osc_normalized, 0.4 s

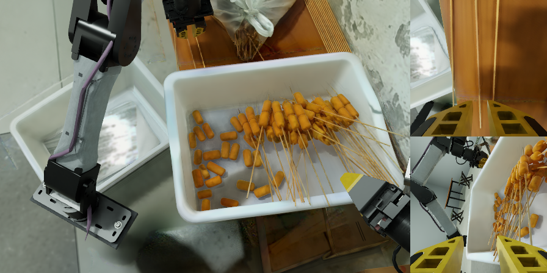R 216 -122 188, 36 91 -21, 28 -32 -91, 33. L 460 312 59, 0 -2 -100, 66 -75 1, 14. Camera -78 -16 802, 38 21 -90, 47 -88 0

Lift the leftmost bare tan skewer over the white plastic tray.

[0.001, 0.003, -0.005, 0.004, 0.010, 0.000, 0.32, -0.001, 0.000, 0.002, 0.003, 0.003, -0.002, 0.70]
